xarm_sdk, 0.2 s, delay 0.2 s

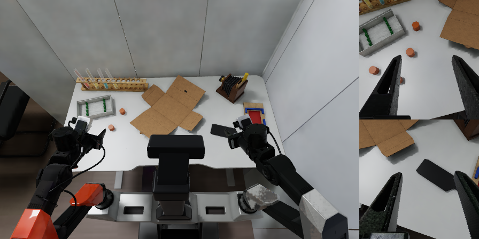R 232 -231 280, 79 26 -56, 36 -93 8, 52. L 215 304 291, 85 -10 -52, -21 -97 -15, 54. Camera -114 -35 986, 48 2 -88, 2 -100 -1
right.set_servo_cartesian([232.3, -231.1, 280.0, 171.9, -55.3, 27.9])
right.set_gripper_position(469)
left.set_servo_cartesian([215.4, 303.5, 290.9, -163.9, -57.0, -25.5])
left.set_gripper_position(480)

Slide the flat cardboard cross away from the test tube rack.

right.set_servo_cartesian([293.0, -133.6, 235.7, 174.9, -38.4, 37.5])
right.set_gripper_position(248)
left.set_servo_cartesian([353.5, 275.2, 247.9, -174.8, -35.3, -27.6])
left.set_gripper_position(256)
